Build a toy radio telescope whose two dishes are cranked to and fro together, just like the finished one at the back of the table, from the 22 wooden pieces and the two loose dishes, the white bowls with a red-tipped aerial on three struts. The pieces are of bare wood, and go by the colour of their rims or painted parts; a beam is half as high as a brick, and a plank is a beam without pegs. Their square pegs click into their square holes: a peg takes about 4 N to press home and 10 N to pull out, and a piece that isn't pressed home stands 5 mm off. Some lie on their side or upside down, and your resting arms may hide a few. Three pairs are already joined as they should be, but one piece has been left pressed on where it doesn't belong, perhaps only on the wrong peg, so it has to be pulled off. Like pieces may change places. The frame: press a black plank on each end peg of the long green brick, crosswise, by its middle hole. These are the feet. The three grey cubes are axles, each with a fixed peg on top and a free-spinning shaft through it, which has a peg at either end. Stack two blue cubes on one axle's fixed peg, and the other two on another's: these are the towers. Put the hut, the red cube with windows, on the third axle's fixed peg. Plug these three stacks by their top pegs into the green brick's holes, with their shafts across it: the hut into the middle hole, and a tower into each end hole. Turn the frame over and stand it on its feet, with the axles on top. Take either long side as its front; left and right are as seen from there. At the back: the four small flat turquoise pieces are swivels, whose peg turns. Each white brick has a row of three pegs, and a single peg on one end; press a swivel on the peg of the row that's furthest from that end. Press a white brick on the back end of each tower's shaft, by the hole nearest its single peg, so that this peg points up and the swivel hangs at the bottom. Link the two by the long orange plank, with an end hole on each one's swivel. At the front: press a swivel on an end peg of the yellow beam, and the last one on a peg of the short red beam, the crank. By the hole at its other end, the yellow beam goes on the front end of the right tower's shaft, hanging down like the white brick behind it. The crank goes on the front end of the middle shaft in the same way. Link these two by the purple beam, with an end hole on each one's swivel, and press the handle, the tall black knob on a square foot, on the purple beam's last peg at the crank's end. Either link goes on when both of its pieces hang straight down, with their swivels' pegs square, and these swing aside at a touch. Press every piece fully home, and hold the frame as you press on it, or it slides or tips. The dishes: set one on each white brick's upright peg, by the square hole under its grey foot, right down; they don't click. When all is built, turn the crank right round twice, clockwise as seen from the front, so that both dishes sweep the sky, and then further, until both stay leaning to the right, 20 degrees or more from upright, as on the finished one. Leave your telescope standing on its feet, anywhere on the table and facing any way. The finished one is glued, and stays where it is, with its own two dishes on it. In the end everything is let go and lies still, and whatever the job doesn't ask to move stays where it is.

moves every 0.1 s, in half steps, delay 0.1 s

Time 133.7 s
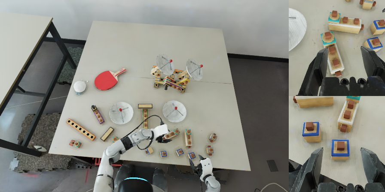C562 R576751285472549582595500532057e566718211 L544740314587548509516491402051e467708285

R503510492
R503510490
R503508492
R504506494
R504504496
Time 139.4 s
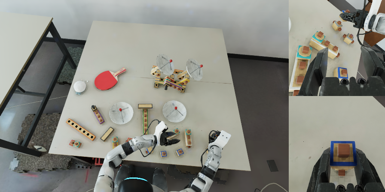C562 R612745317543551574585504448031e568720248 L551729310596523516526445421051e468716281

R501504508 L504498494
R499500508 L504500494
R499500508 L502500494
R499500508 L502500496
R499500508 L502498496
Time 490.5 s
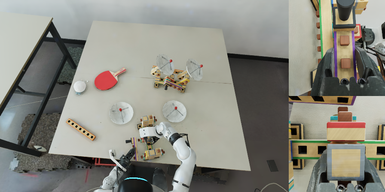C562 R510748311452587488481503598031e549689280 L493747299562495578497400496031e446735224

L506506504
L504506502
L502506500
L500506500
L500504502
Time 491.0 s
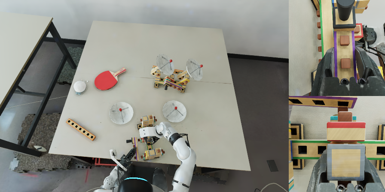C562 R510748311452587488481503598031e549689280 L494748299562495578498400496031e446736224

L500504502
hold
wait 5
L500502500
L502502500
hold
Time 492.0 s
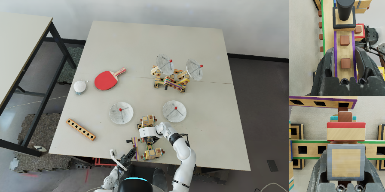C562 R510748311452587488481503598031e549689280 L494749299562497578499400496031e447736224

L504500500
hold
hold
Le510502495
Le510502495
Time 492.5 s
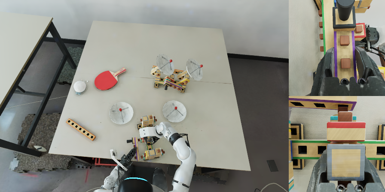C562 R510748311452587488481503598031e549689280 L494749299562496578499400496031e447736224

hold
hold
hold
hold
hold
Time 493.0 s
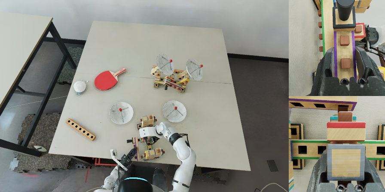C562 R510748311452587488481503598031e549689280 L494749299562496578499400496031e448736224

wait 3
L502500500
L504500500
L506500500
L508500499
L508500499
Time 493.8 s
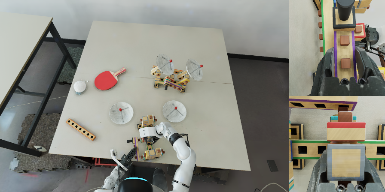C562 R510748311452587488481503598031e549689280 L494749299562496579499400496031e448736224

L508500499
L506500502
L506500500
L506500500
L506500500
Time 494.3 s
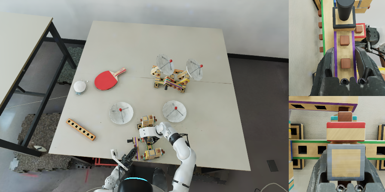C562 R510748311452587488481503598031e549689280 L495749300562496579499400496031e449736224

L504500500
hold
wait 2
L502498498496502500490
L502498498492504499490
L502496498494502498490
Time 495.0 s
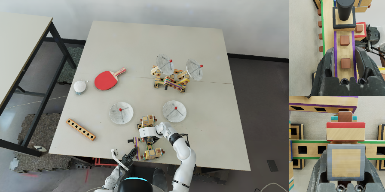C562 R510748311452587488481503598031e549689280 L496749300562497578499400497031e449737224

hold
hold
L500500498500498498490
Le511502491
Le512500493
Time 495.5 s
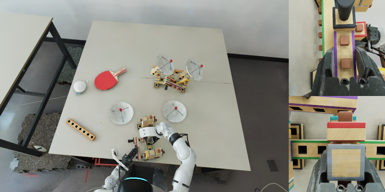C562 R510748311452587488481503598031e549689280 L496748299562498578498400499031e449736224

hold
hold
hold
hold
L498500500498502502490
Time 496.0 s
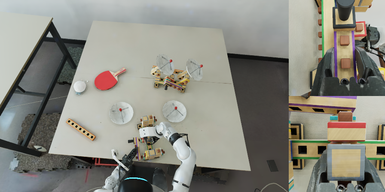C562 R510748311452587488481503598031e549689280 L496748299562498578498400499031e450737223

L496498500498504502490
L498498500
hold
L500500502498498498490
L502500502498496498490
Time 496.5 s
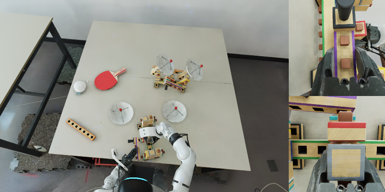C562 R510748311452587488481503598031e549689280 L496748299563499577499400499031e449736224

hold
hold
hold
hold
hold
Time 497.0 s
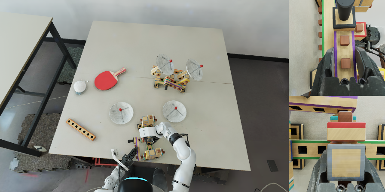C562 R510748311452587488481503598031e549689280 L496748299563499578499400500031e450736223

hold
L502500498500498500490
L502500498500496500490
L502500500500494500490
L504500500500494500490
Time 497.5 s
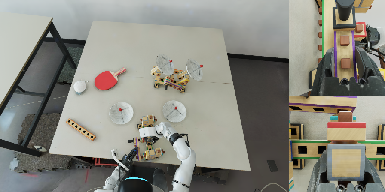C562 R510748311452587488481503598031e549689280 L496748299561499579498400500031e451736223

L504500500500492500490
L504500498500492500490
L504500498
hold
hold
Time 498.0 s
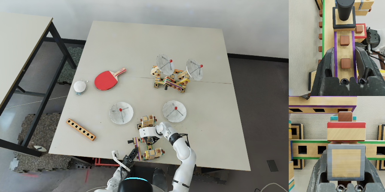C562 R510748311452587488481503598031e549689280 L496748299557499582498400500031e453737221

hold
R494500498500500502490 L510498497500502500490
R490498497500498504490 L514498497502504498490
R488498495 L516498499
R484496495500496506490 L518496497502506498490
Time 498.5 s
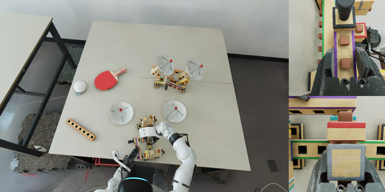C562 R510748311452587488481503598031e549689280 L497748299557499582498400500031e454737221

R480496493501496508490 L524496496500506498490
R478494494499496508490 L526494494502508496490
R478494494499496508490 L524494494502508496490
R480494493499496508490 L524494492502510496490
R478494494499496508490 L522494493502510498490
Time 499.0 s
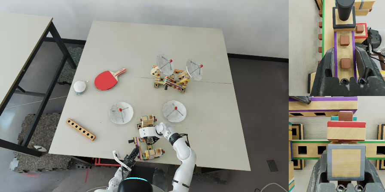C562 R510749312452587489481502598031e549689280 L497748300556499583498400500031e454737222

R478494494499496508490 L522494493502510498490
R478494494499496508490 L522494493502510496490
R478494494499494508490 L521494491502510496490
R478494494499494508490 L517494491500508496490
R480494493501496508490 L518494493500506498490
R477496492501496508490 L518494493500506498490
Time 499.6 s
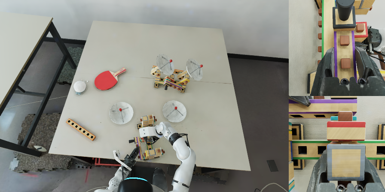C562 R510748312452587488481503598031e548689280 L498748300556499583498400500031e454737222

R478494494501496508490 L516494493502508498490
R480494493499494508490 L516494493502508498490
R480494493499494508490 L515494491502508498490
R480494493499494508490 L516494493500508496490
R477494492501496508490 L516494493502508496490
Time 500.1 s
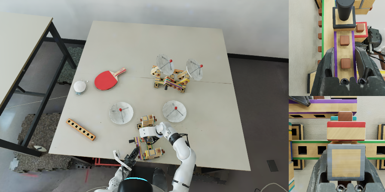C562 R510748312452587488481503598031e549689280 L498748300557499582498400500031e454737222

R477494492501496508490 L516494493502506496490
R477496492498496506490 L514496493500506498490
R478494494498494506490 L514496493500506498490
R480494493499494508490 L514496493500506498490
R480494493499496508490 L514496493500506498490
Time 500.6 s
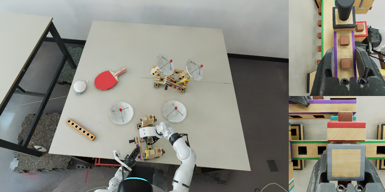C562 R510748312452587489481502598031e549689280 L498748300557499582498400500031e454737222

R477494492499494508490 L514496493500506498490
R477494492499496508490 L514496493500506498490
R477494492499496508490 L514496493500506498490
R478494494501496508490 L514496493500506498490
R478494494499496508490 L514496493500506498490
R478494494499496508490 L514496493500506498490
R480494493498496506490 L512496495
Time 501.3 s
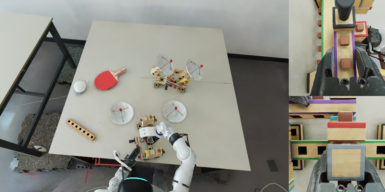C562 R510748312452587489481502598031e549689280 L498748300557499582498400500031e454737222

R481496493500496506490 L510496495
R484496495500498506490 L510496495500504498490
R486496495500498506490 L508496497
R486496495498498506490 L508498497
R486496495498498506490 L508496497
R486496497498498506490 L508496497
R484496495498496506490 L508496497
R484496495498496506490 L508496495
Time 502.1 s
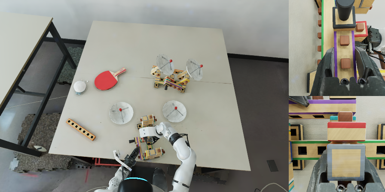C562 R510748312452587489481502598031e549689280 L498748300557499582498400500031e454737222

R484496495500498506490 L508498495
R486496495500498506490 L508498497
R486496495500498506490 L508498497
R486496495498498506490 L508496497
R486496495498498506490 L508496497
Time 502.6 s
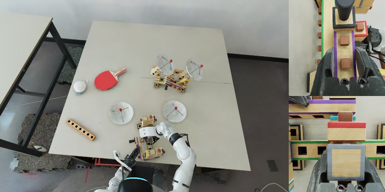C562 R510748312452587489482502598031e549689280 L498748300557499582498400500031e454737222

R486496495498498506490 L508496497
R484496495498496506490 L508496497
R484496495498496506490 L508498497
R484496495498498506490 L510496495
R481496493500498506490 L510496495
R480496493498498506490 L510496495
R480494493499496508490 L512496495
R480494493499496508490 L512496495
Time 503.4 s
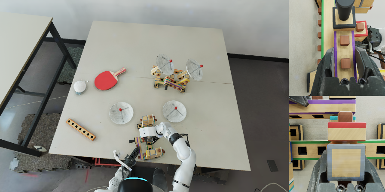C562 R510748312452587489482502598031e549689280 L498748300557499582498400500031e454737222

R480494493499496508490 L510496495
R480494493499496508490 L510496495
R480494493499496508490 L510496495
R480494493499496508490 L510496497
R480496493499496508490 L510496497
R480494493499496508490 L510496495
R480494493499496508490 L510496495
R480496493499496508490 L510496497
R480494493499496508490 L510496495
R480494493499496508490 L510496495
R480496493499496508490 L510496497
R480496493499496508490 L510496495
R480494493501496508490 L512496495
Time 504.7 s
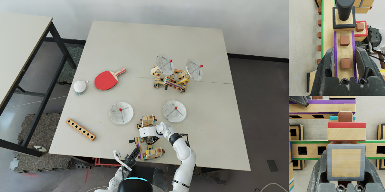C562 R510748312452587489481502598031e549689280 L498748300557499582498400500031e454737222

R478494494501496508490 L512494495
R478494494499496508490 L514494495502506496490
R476494494499496508490 L514494495502506496490
R476494494499496508490 L514494495502506496490
R476494494499496508490 L514494495502506498490
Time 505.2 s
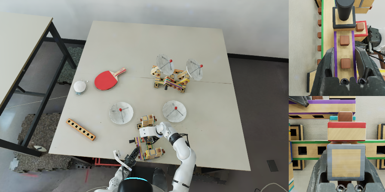C562 R510748312452587489481502598031e549689280 L498748300557499582498400500031e454737222

R476494494499496508490 L514494495
R476494494501496508490 L514494495
R476494494501496508490 L514494495502506498490
R476494494501496508490 L514494495502506498490
R476494494499496508490 L514494495502506498490
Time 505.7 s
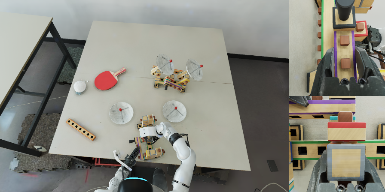C562 R510748312452587489482502598031e549689280 L498748300557499582498400500031e454737222

R476494494499496508490 L514494495502506498490
R476494494501496508490 L514494495502506498490
R476494494501496508490 L514494495502506498490
R475494492499496508490 L514494495502506498490
R476494494499496508490 L514494495502506498490
R476494494499496508490 L514494495502506498490
R476494494499496510490 L514494495502506496490
R473494492501496510490 L516494495502506496490
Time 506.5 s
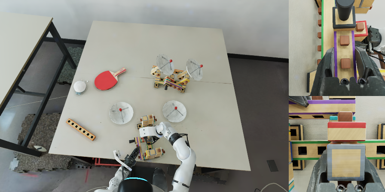C562 R510748312452587489482503598031e549689280 L498748300557499582498400500031e454737222

R471492492499496510490 L516494495502506496490
R471492492499496510490 L516492495502506498490
R471492492499496510490 L516492495500506498490
R471492492499496510490 L516492495500506498490
R471492492499496510490 L516492495502506496490
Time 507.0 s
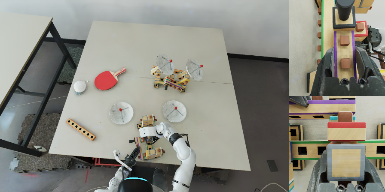C562 R510748312452587489482502598031e549689280 L498748300557499582498400500031e454737222

R471492492499496510490 L516492493502506496490
R471492492499496510490 L516494493502506496490
R471492492499496510490 L516494493502506496490
R471492492499496510490 L516494493502506496490
R471492492499496510490 L516492493502506496490
R471492492499496510490 L516492495502506496490
